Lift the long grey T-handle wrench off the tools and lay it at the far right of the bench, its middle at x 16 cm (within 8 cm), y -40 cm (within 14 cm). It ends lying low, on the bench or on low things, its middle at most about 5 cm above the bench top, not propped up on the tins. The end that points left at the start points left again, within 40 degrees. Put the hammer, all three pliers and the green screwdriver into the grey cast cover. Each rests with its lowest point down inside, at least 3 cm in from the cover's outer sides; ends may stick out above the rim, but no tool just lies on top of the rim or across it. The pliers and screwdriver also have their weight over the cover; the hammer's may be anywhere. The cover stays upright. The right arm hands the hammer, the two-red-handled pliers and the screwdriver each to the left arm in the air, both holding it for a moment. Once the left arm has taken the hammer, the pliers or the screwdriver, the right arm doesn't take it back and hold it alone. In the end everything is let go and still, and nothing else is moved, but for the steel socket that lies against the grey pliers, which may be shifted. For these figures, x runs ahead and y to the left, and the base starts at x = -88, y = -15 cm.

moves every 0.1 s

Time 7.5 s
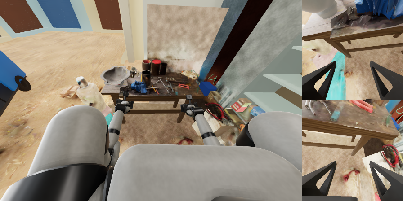C547 R585657382513565575598478502089e575604264 L447654385488564576598519499089e455604266

R493498493499498499500 L499495496499502501500 B500500501
R482495488499495499500 L499489492497505501500
R474494480498490497490 L498485489495510502495
R472498475495486495490 L499487487493513502500
R473498474494484494486 L499489485492514503494
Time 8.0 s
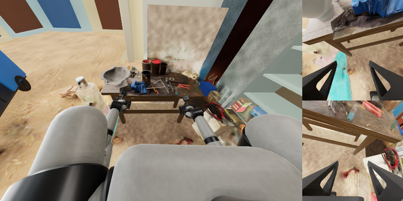C547 R576654375506567574595473517077e580605258 L444649381495569572596523485084e447601264

R475495475495484494493 L498487486492514504500
R474494475495485494488 L499486487492514504494
R473495474495485494493 L499485488492514504500
R472495475495484494488 L499482490493514503494
R474495475495484494492 L499483489493514503500
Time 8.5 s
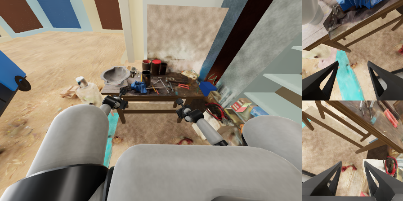C547 R563651363495573568584466543057e590600253 L443642375506578562589524461075e432593262

R475494476495484494487 L497484488492513504494
R475491478496484494493 L498484488492513504500
R474490478496484494488 L498482489492514503494
R474491477495484494493 L498482489492514503500
R475491478495484493488 L498483489492514504494
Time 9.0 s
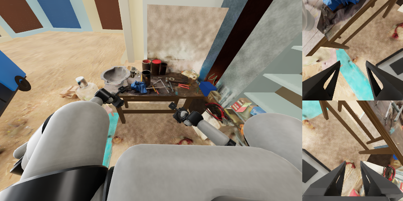C547 R550648351486580558564463567037e599592254 L441635369513587548576522439066e421579263

R475490479496485493493 L499483489493514504500
R475489479496485494492 L498482489493514504500
R474490479496484495500 L497481490493514504500
R475489480496484494500 L497481490493514504500
R475489480496485494500 L496480491493513504500
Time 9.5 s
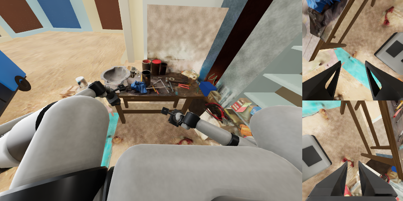C547 R538645339481586546540464584028e604583262 L440627364517593532559517421063e414563265

R474488480496485494500 L497481491493513504500
R475488480496485494500 L497481492493514504500
R473488480497484494500e497477527 L496481491492514504500
R473488481497484495500e494477528 L496480491492514504500
R474488485497486495500 L494482493494512504500
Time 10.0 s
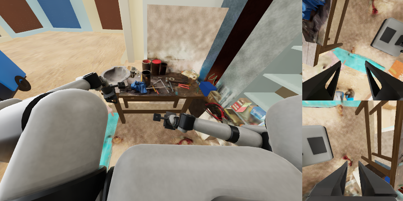C547 R526640328480592535512467594028e604572272 L440617359517597516537509408063e411551267

R479491487497489495500 L495485494495510503500
R480494487497490497500 L496490493495508502500
R488496494499494499500 L498495495496505501500
R490497495499496499500 L498495496497504501500
R489498492499497499500 L499494495497504501500
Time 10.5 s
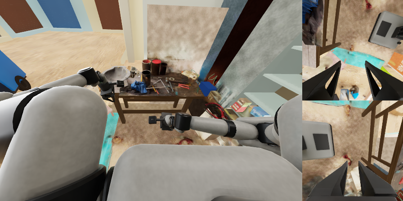C547 R520638323481594529500470595028e601568278 L438613357516598509527504404063e411547267

R487497491499497499500 L498493495498504502500
R489497493499497500500e494495509 L498493496498504502500
R491497494499497500500e495494509 L499495495498503501500
R492498495499497500500 L500495496498503500500
R490498494499497500500 L499496495497503501500
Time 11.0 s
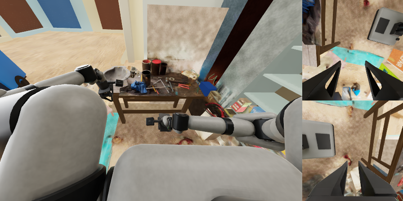C547 R517637321481594528496471596028e599567281 L437610356514599505523502403063e410544267

R490499493 L500495496498503501500
R493499495 L500497498
R495500496 L500500498
R497500497 L501500498
R497500497 L502500498
R497500497 L501500498
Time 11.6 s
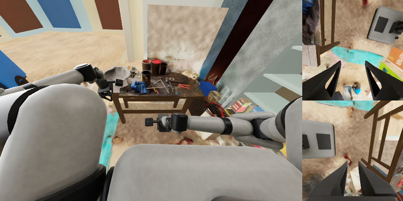C547 R516637320481594527495471596028e598567282 L437609356514599504522501402063e410543267

R496500497
R497500498
R498500499
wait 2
B505499500
B510498500
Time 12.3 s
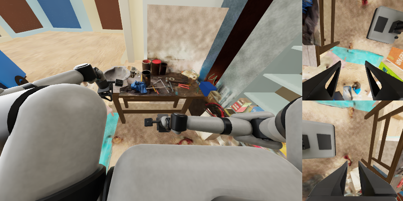C547 R515637320481594527495472596028e598567283 L437609356514599504521501402063e410543267

B514498500
B518497500
B519496500
B519496500
B519496500
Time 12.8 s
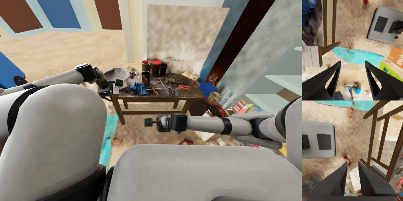C547 R514636320481594527495472596028e596567283 L436609357514599504521501402063e409543268

B519496500
B519496500
B519496501
B520496500
B520496500
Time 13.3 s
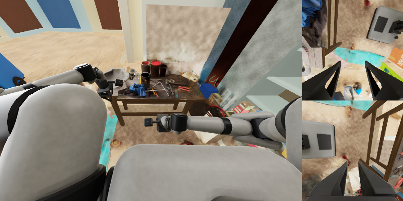C547 R513637323481594527495472596028e595567286 L434609360514599504521501402063e408543271

B520496500
B519496500
B519496500
B519496500
B519496500
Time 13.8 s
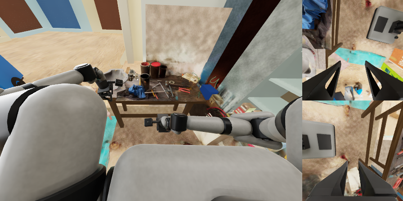C548 R518639318481594527496472596028e600569280 L440611355514599504520501402063e413546267

B519495500
B519495500
B519495500
B520496500
B520496500
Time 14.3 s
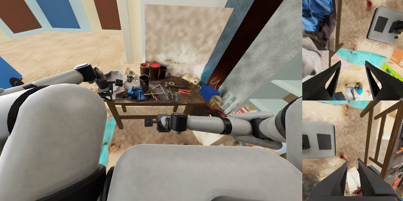C546 R516635322481594527495472596028e598566284 L438608358514599504521501402063e411542270

B520496500
B519496501
B519496501
B519496500
B519496500
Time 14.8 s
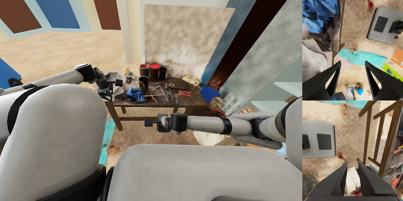C548 R514634319481594527494472596028e597565282 L435607355514599504522501402063e410541266

B519496500
B519496500
B519496500
B520496500
B520496500
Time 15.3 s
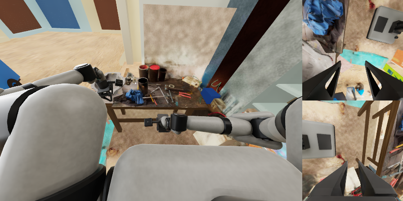C547 R516636318481594527495472596028e598566281 L438609354514599504521501402063e411543266

B520496500
B520496500
B519496500
B519496500
B519496500
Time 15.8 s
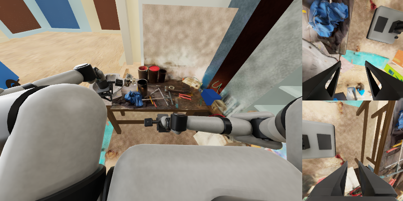C547 R518636322481594527495472596028e600566284 L440608358514599504521501402063e413542270

B519496500
B519496500
B519496500
B519496501
B519496500
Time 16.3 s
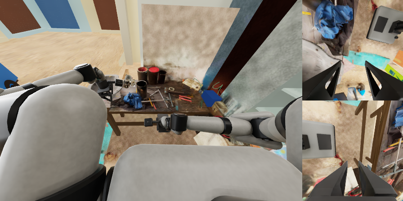C546 R517634318481594527495472596028e599564281 L438606354514599504521501402063e412540266

B520496500
B520496500
B520496500
B519496501
B519495500
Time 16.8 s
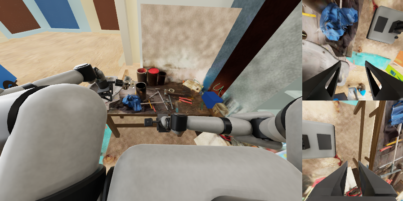C546 R516634327481594527495472596028e599565290 L438607363514599504521501402063e411541275

B519495500
B519495500
B520496500
B519496500
B519496500
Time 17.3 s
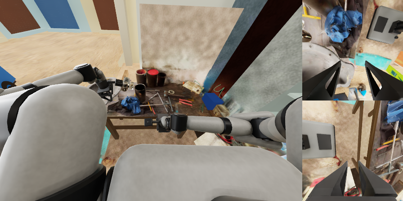C546 R518635321481594527495472596028e600566283 L440608357514599504521501402063e413542269

B519496501
B519496501
B520496500
B520496500
B520496500
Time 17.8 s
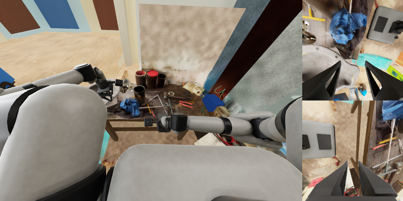C547 R515635322481594527495472596028e596566284 L436608359514599504521501402063e409542271

B519496500
B519496500
B519496500
B519496500
B519496500
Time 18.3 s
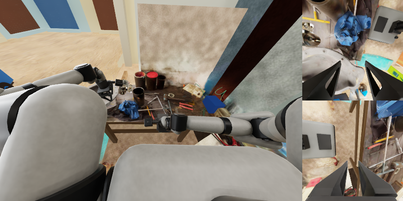C546 R514635320481594527496472596028e596566282 L436608357514599503520501402063e409542269

B519496500
B519496500
B519496500
B520496500
B520496500
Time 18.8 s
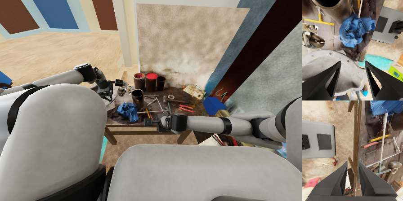C547 R517637318481594527494472596028e599568281 L438610354514599504522501402063e412544265

B520496500
B519496501
B519496500
B519496500
B519496500
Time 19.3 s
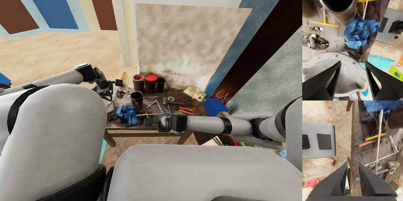C547 R514636325481594527495472596028e596566287 L436608361514599504521501402063e409543273

B519496500
B519496500
B519496500
B520496500
B520495501
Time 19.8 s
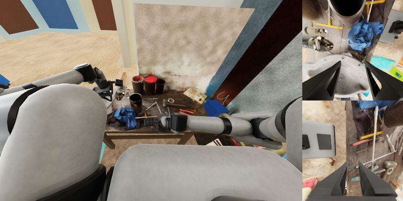C547 R519641320481594527495472596028e601571283 L441613356514599504521501402063e414547268

B520495501
B519495500
B519496500
B519496500
B519496500
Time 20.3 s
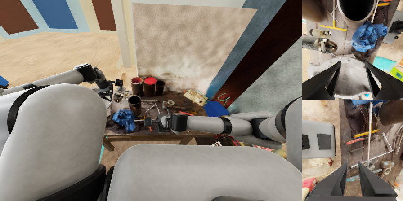C548 R515639319481594527494472596028e598569282 L436611354514599504522501402063e411545266

B520496500
B520496500
B520496500
B519496500
B519496501
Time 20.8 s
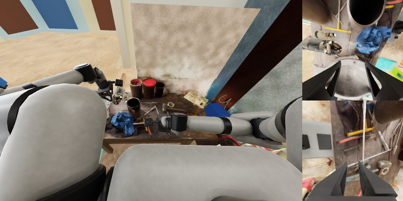C547 R515635321481594527495472596028e597566283 L437608357514599504521501402063e410542269

B519496500
B519496500
B519496500
B519496500
B519496500
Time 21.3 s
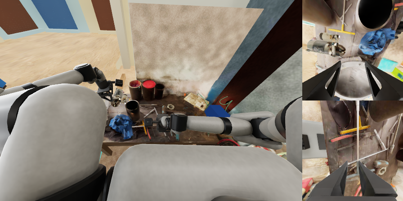C546 R515636322481594527495472596028e597566285 L436608358514599504521501402063e410542270

B519496500
B519496500
B520496500
B520496500
B515497500
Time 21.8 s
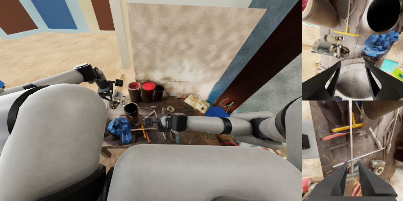C547 R516635322481594527496472596028e597566283 L437608359514599504520501402063e410542270

B510497501
B505498500
hold
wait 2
R498508498
R497515497500499499500
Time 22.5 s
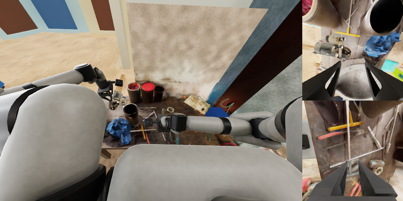C547 R515638320481595526494472596028e597568283 L436609356514599504522501402063e410543267

R495521496
R493520496
R493518498
R496511497
R497509499
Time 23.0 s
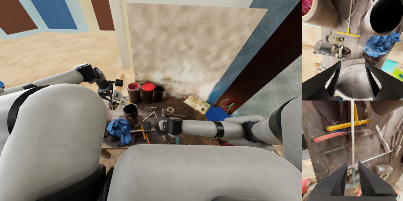C547 R514646319482595526494473596028e594572283 L436609356514599504522501402063e410543267

R496508501
R497510501
R496508502
R497507502
R497507502
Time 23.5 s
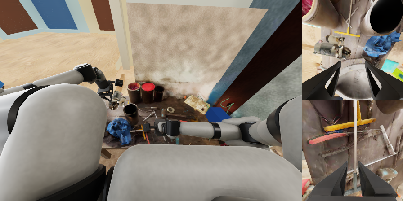C547 R513650319482595525493473596028e593574283 L436609356514599504522501402063e410543267

R497507502
R497504502501499501472
R498501502501499501472
R499500501500500500486
R500501500500500500494
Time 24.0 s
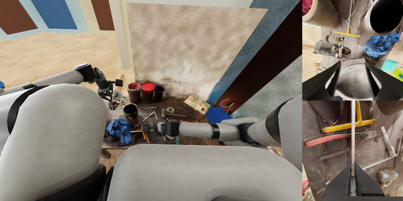C547 R512652320481595526492473596007e593574283 L436609356514599504522501402063e410543267

R500501500500500500494
R500501500500500500494
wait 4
R503494500
R505487500
R508476502
R512468503
R516472506 L509502494
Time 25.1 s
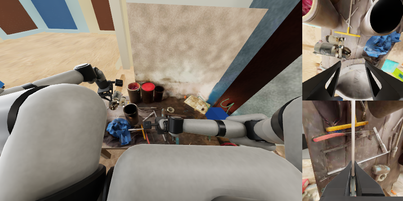C547 R514643320480595526492472596007e596569283 L437609356514599504521501402063e410543267

R519477510501499500494 L517503488
R521483515 L525506481499503500500
R521485517501499501494 L525507479500506501500
R521489518 L527508478500510502491
R520492517500499502494 L527509477500514503491
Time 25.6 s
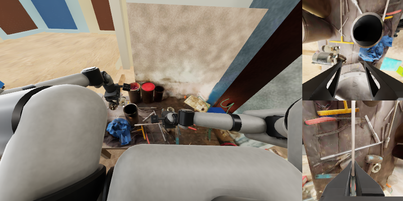C547 R524637327479594526490472596007e603560281 L450610348512599504510502401056e410541265

R520494519 L526508478501516503490
R522497520e510482496 L526507479502516503500
R521498521501499500494e507484498 L526507479502515504492e501493499
R519496524 L526508479501516504495e502493501
R516495526 L527503481502516503493
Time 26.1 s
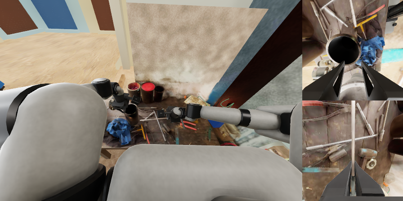C547 R533637337477594525489472595007e607554279 L463615336507600501483503402043e410540264

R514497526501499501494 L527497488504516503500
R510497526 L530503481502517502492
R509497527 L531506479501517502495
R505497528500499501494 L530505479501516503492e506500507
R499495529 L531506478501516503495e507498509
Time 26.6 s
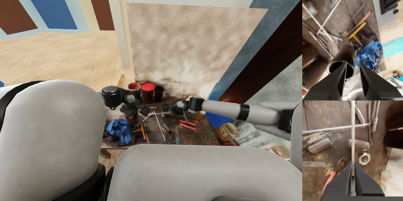C547 R540638349477594525489472595003e606553281 L477618325503600502455503411031e412542266

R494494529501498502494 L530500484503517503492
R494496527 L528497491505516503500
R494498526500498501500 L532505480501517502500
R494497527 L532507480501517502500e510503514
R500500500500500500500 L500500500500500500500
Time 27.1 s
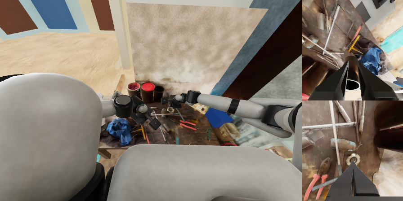C546 R540636362475594525489472595000e603555286 L493619316500600504433503426024e416544271

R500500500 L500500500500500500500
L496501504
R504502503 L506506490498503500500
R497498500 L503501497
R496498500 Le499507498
